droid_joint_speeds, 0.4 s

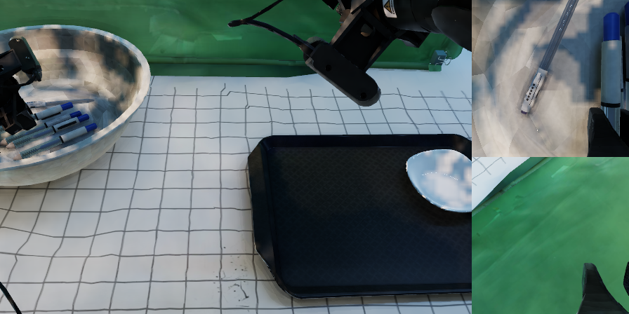R joints 38 90 -84 -44 33 -91, 429 -71 322, 88 20 -43, 9 82 57, 26. L joints 18 135 -115 -20 59 84, 535 402 37, 35 -18 -92, -81 -55 -20, 13. Camera 9 48 518, 67 -3 -74, -1 -100 3

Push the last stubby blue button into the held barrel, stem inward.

[0.00, 0.00, 0.00, 0.00, 0.00, 0.00, 0.73, 0.01, 0.00, 0.06, -0.03, -0.06, 0.04, 1.00]
